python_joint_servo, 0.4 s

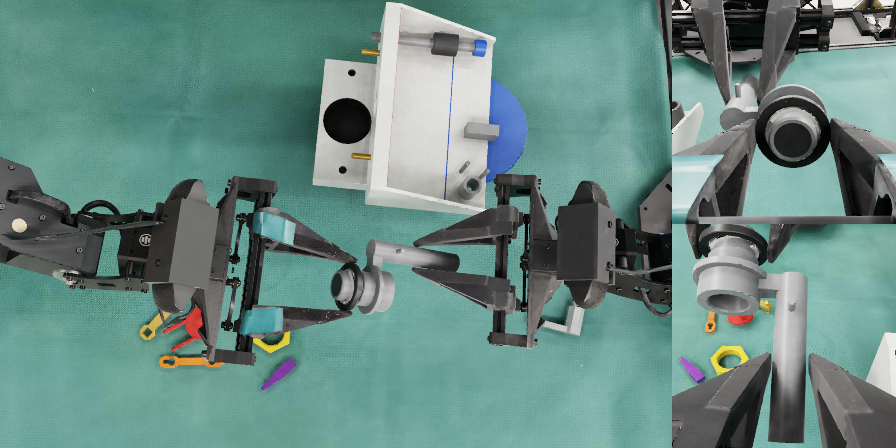R joints 19 -15 60 41 -35 -30, -50 -85 187, 7 96 -28, 100 -6 1, 17. L joints -13 -4 43 -15 -30 11, -81 -6 219, -9 -98 -19, -100 9 1, 41. Camera -143 22 801, 20 -4 -98, 2 -100 4
right.servo_j([0.335, -0.266, 1.039, 0.721, -0.612, -0.520])
right.gripper.move(0.017)
left.servo_j([-0.229, -0.062, 0.754, -0.267, -0.520, 0.199])
left.gripper.move(0.041)

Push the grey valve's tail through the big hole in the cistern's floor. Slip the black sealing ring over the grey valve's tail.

right.gripper.move(0.000)
left.servo_j([-0.227, -0.053, 0.746, -0.262, -0.518, 0.192])
left.gripper.move(0.000)
